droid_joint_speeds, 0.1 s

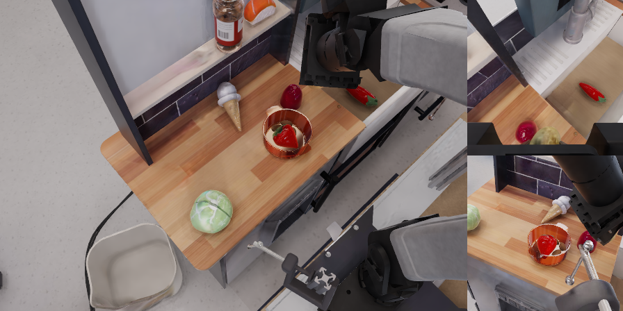R joints -24 78 43 -17 11 17, 282 -146 181, 48 -41 -78, -69 -72 -4, 32. Camera 79 217 679, 34 -30 -89, -65 -76 1

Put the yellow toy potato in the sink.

[-0.54, 0.89, 0.64, -0.03, 0.13, 0.21, 1.00]
